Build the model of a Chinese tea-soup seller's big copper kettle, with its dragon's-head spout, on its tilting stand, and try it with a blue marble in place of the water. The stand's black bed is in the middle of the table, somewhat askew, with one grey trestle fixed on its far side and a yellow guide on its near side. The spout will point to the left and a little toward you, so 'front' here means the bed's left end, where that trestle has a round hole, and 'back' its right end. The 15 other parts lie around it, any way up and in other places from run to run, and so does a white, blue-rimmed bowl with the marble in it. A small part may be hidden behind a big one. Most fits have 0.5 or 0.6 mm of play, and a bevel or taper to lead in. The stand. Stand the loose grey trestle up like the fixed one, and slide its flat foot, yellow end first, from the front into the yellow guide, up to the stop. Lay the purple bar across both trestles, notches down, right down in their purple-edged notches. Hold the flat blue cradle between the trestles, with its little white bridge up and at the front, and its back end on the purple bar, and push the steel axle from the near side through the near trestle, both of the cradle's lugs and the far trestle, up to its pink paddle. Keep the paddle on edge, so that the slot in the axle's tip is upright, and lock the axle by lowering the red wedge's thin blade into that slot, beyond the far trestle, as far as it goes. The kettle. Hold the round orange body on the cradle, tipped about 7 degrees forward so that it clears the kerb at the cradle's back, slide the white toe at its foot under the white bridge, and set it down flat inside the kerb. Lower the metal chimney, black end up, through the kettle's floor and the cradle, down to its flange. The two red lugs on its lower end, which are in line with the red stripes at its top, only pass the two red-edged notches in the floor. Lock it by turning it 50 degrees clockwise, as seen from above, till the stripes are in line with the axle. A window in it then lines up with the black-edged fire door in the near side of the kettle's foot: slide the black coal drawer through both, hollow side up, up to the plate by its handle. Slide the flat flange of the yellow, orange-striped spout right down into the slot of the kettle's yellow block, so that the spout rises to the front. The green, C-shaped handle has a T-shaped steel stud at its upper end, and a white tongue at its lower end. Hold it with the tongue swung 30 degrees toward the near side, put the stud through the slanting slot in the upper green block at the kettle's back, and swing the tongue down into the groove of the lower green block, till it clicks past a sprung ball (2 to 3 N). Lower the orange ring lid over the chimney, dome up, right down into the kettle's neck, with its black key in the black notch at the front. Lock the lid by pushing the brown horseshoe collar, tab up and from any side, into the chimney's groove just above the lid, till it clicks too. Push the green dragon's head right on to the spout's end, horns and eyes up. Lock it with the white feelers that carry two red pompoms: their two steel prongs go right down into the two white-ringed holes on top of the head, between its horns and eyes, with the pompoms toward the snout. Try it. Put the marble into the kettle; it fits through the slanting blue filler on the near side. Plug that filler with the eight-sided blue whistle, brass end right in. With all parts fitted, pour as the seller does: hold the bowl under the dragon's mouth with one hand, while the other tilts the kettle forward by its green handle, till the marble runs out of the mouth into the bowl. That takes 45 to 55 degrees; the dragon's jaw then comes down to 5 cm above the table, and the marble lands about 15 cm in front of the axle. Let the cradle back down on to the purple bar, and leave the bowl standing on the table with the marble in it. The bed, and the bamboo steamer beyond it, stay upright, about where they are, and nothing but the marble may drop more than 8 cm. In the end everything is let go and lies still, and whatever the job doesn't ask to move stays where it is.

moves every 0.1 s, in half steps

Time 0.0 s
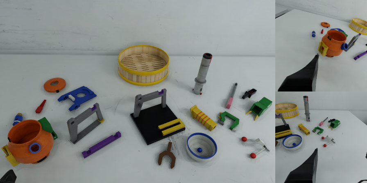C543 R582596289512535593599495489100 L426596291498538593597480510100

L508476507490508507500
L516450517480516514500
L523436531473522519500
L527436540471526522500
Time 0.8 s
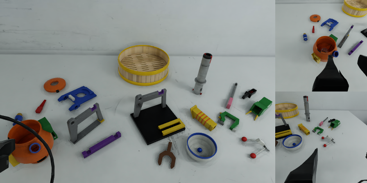C543 R582596289512535593599495489100 L433582304509564576599499489044

L542486573473532517474
L543494575472530515491
L534498555480524509500
L536506554482524508500
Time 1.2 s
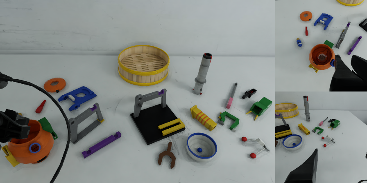C543 R582596289512535593599495489100 L438582315513576563597504475027

L540514559480526509500
L538510553484524507500
L540518554482524508500
L545528556479526507500
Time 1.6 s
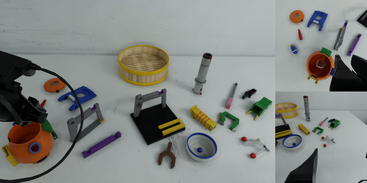C543 R582596289512535593599495489100 L443585325517583553592506462027

L545526554483524506500
L546534552483526506500
L547540551483526506500
L547542549483526506500
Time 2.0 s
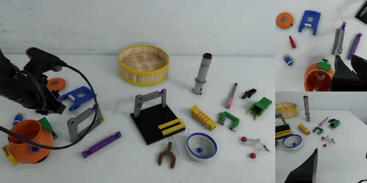C543 R582596289512535593599495489100 L449591334519589541586505449027

L534528531487518501500
L531524523489514501500
L529524520491514500500
L529524520492514502500
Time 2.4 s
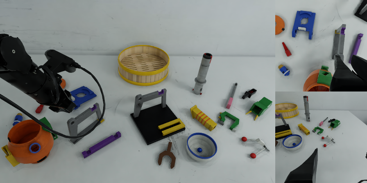C543 R582596289512535593599495489100 L453597339521592534582503443027

L527522516492512502500
L526518513494510501500
L522514510496510500500
L519512509496508500500
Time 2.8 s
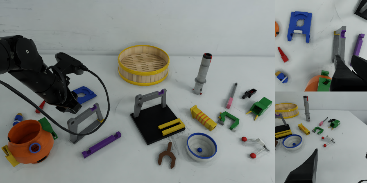C543 R582596289512535593599495489100 L455600341521593530579502439027

L519510509496508500500
L519510509495508498500
L519510507495508498500
L517506503497506499500
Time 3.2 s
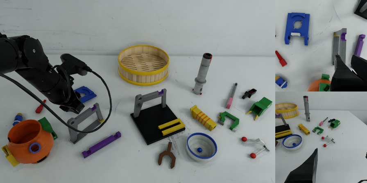C543 R582596289512535593599495489100 L456602343521594527577501436027

L513502500
L511498499
L509498500
L509498500
L509498500
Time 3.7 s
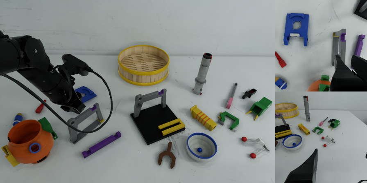C543 R582596289512535593599495489100 L457602343522594527577501436027

L508498498
L505500498
hold
hold
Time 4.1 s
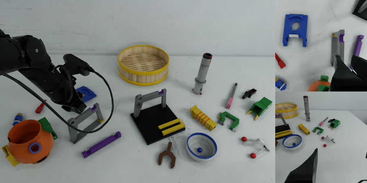C543 R582596289512535593599495489100 L458602343522594527576501435027

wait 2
L507518506
L513534509499502498500
L516538510
L512536512
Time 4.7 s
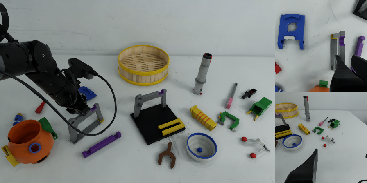C543 R582596289512535593599495489100 L460606344523594526575499434027

L507532510
L503530507
L502526505
L502524504
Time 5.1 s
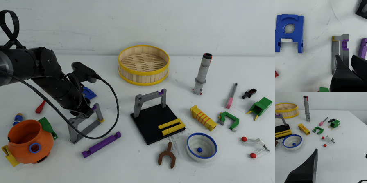C543 R582596289512535593599495489100 L461610346523594526575499434027

L501518502
L501518502
L501520502
L501522502
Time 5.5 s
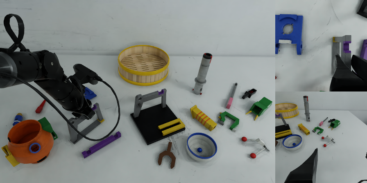C543 R582596289512535593599495489100 L462612346523594526575499434027

L500516500
L499512498
L499508498
L497508499
L497506497
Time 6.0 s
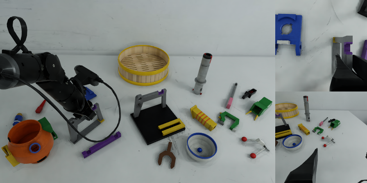C543 R582596289512535593599495489100 L462613346523594526575499434027

L497506497
L497506499
hold
hold
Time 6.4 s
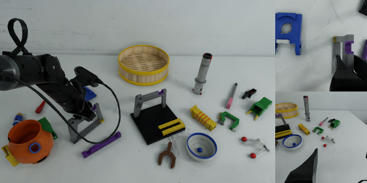C543 R582596289512535593599495489100 L462614346523594526576500435027

hold
hold
L500500500500500500473
L500498500500500500473
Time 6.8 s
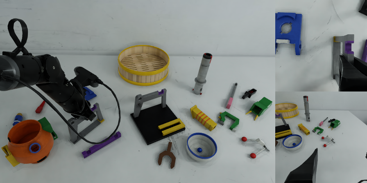C543 R582596289512535593599495489100 L462614346523594526576500435011

L497474499500500500489
L497452497500498500492
L496430495500500500491
L494412501503500501491
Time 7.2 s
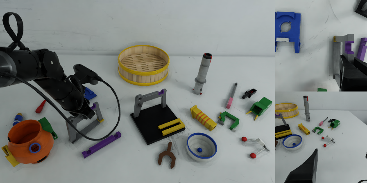C543 R582596289512535593599495489100 L462611345523594524575498434010

L494430505
L494454505
L494474505
L494478505
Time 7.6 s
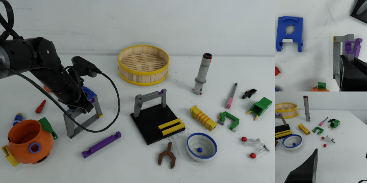C543 R582596289512535593599495489100 L462605345523594524575498434010

L494478507
L494478507
L496482506
L497488503
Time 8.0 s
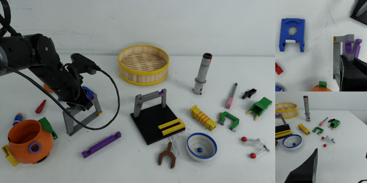C543 R582596289512535593599495489100 L461603345523594525575499434010

L499494503
hold
hold
hold
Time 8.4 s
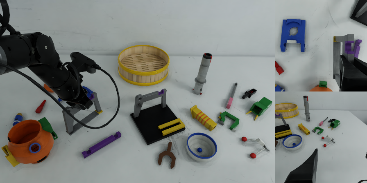C543 R582596289512535593599495489100 L461602346523594526575500434010

hold
L531502495500508500491
L559504489500518500491
L581508485500526500491
L562512487498520501491
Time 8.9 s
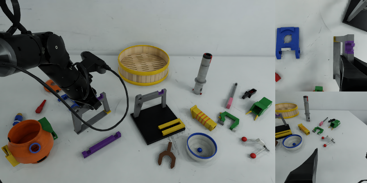C543 R582596289512535593599495489100 L469601345525593525570500429010

L562516482498520501491
L571516478498524501491
L583516475498528501491
L589518473498530501491
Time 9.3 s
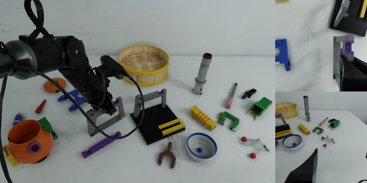C543 R582596289512535593599495489100 L479603342527594522562501422010

L588520471498528501491
L582522472498526501491
L560518477498518501491
L549520482498514501491
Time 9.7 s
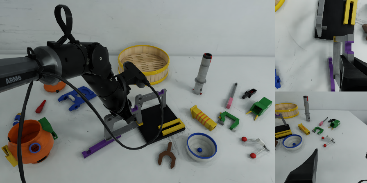C543 R582596289512535593599495489100 L492605338530594518550501414010

L544520486498512501491
L541522488498512501491
L536522488498510501491
L531520490500508500491
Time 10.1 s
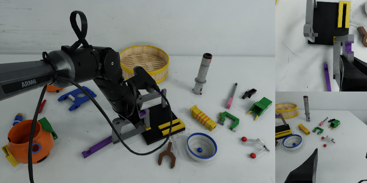C543 R582596289512535593599495489100 L497607336530594516546500411010

L527516492500508500491
L526514495500506500491
L525512497502506499491
L524514495502506499491
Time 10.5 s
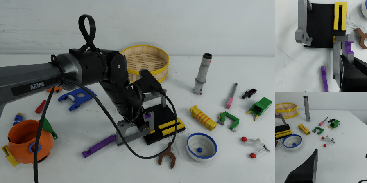C543 R582596289512535593599495489100 L500608335530594515544500410010

L523514496502506499491
L517512499
L513508500
L510506502
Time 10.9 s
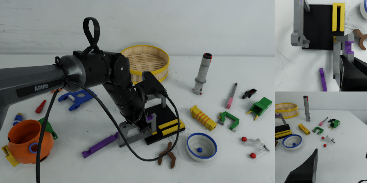C543 R582596289512535593599495489100 L502609334530594514543500410010

L510506502
L509508500
L509508500
L507506501
L504504500
hold
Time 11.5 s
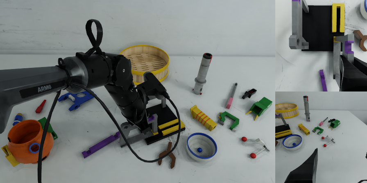C543 R582596289512535593599495489100 L502610335531594515542501409010

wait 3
L506504499
L512506501
L513508500
L509506500
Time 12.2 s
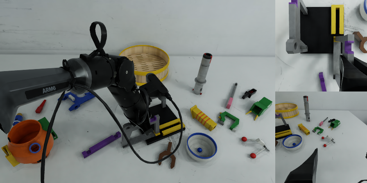C543 R582596289512535593599495489100 L504611335531594515541501409010

L503502501
hold
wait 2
L503500503
L507502506
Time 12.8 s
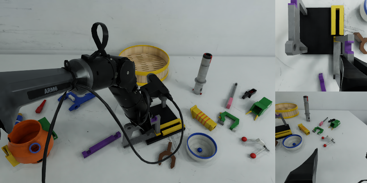C543 R582596289512535593599495489100 L505611335531594515541501409010

L509502505
L509502505
L508502503
L508500503
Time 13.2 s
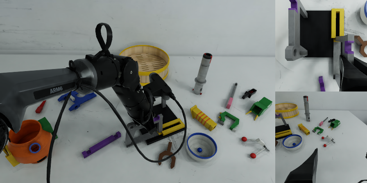C543 R582596289512535593599495489100 L507611336531594515541501409010

L506500504
L505502502
hold
hold
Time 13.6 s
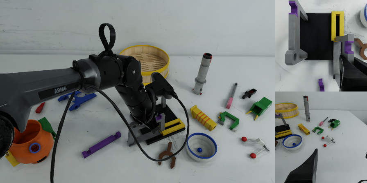C543 R582596289512535593599495489100 L508611337532594515541501409010

hold
L497500499
L497500499
L495502498
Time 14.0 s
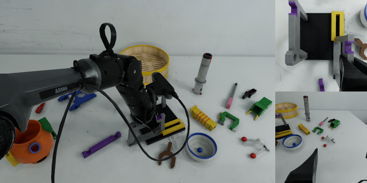C543 R582596289512535593599495489100 L508611337531594515541501409010

L497502499
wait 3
L505500502499500498508
L514500507
L514500507
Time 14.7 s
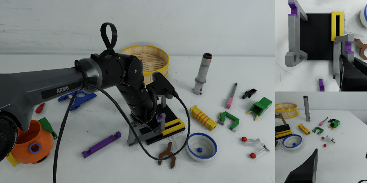C543 R582596289512535593599495489100 L509611337531594515541500409010

L517500508
L517500508
L517500508
L519500507
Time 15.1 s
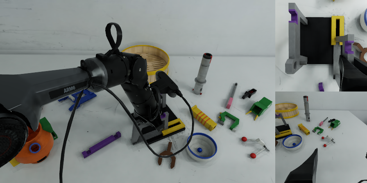C543 R582596289512535593599495489100 L511611338532594514541500409010

L519500507
L519500507
L513500505
L505500502
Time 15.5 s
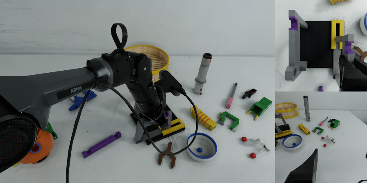C543 R582596289512535593599495489100 L513611339532594515541500409010

hold
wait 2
L513500505
L522500510
L528500514
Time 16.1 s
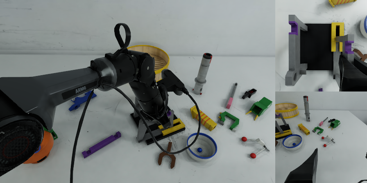C543 R582596289512535593599495489100 L515611340532594514541500409010

L527498512
L519500509
L516500506
L516500506
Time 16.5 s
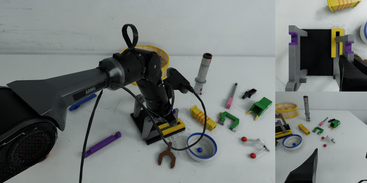C543 R582596289512535593599495489100 L519611342532594514541500409010

L519500507
L513500505
L511500504
L511500504
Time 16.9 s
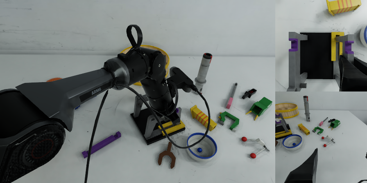C543 R582596289512535593599495489100 L521611343532594515541500409010

L511500504
L511500504
L507500501
L507500501
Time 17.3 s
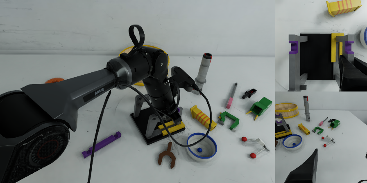C543 R582596289512535593599495489100 L522611343531594514541500409010

L507500501
L507500501
L507500501
L507500501
L505500502
L505500502
L505500502
L505500502
L505500502
L505500502
L504500500
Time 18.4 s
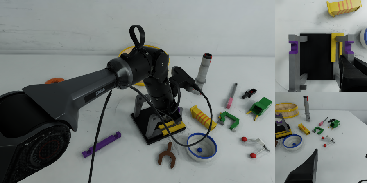C543 R582596289512535593599495489100 L522611343531594514542500409010

hold
hold
L503500501500500500526
L503500501500500500526
L497502497498500501514
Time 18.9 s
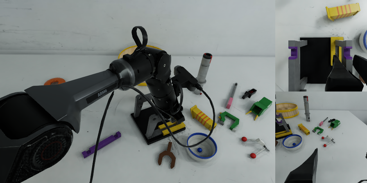C543 R582596289512535593599495489100 L524611344533593516541501409034

L488504497
L480490496
L478478495
L471456489
L467436485
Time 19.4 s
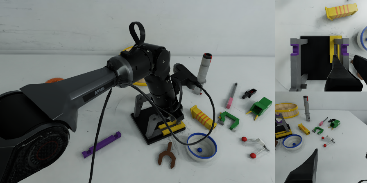C543 R582596289512535593599495489100 L523607343532593515541501409035

L464424484
L464422484
L441442492499494503500
L420464499500490504500
